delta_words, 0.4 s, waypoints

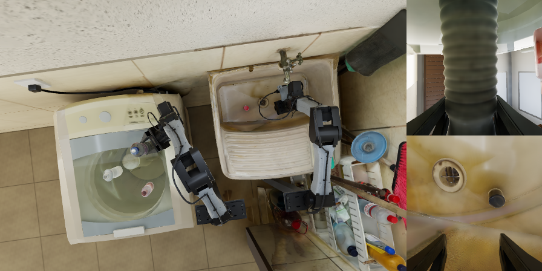R 406 1443 202, -10 99 6, 95 8 30, 57. L -235 1175 -7, -75 44 -49, 55 1 -84, 49. Camera 1379, 0 100 4, 100 0 0

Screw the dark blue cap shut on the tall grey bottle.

R right 19 down 42 away 20 tipaway 5 ccw 5 tipright 7 open 1 L left 6 down 6 away 2 tipnear 2 cw 1 tipleft 5 close 43
